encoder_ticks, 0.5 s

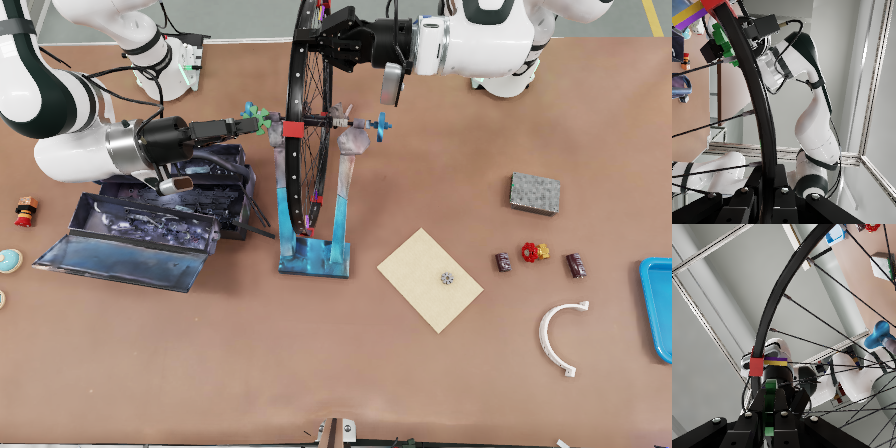R joints 22 1 -8 -125 97 92 -8, 463 -128 480, -15 99 8, -47 0 -88, 10. L joints -37 -11 -7 -126 -110 124 27, 344 -38 544, -8 -100 -1, 8 -1 100, 12. Camera 842 25 1062, -33 -2 -94, 0 100 -1
2297,2058,1955,631,3155,3093,1953,10,1621,1928,1967,615,799,3463,2352,12

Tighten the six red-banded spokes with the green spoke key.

2263,2361,1973,933,3128,2744,2003,0,1678,2178,2014,838,877,3368,1984,0
